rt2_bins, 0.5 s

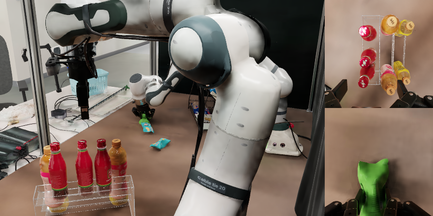R 737 -565 19, 11 -48 -87, -98 -21 0, 40. L 462 343 414, 0 0 -100, 60 -80 0, 87. Camera -147 1107 777, 39 -85 -34, -91 -42 0

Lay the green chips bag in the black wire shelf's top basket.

0 115 97 209 134 137 132 196 128 128 128 128 128 128 1
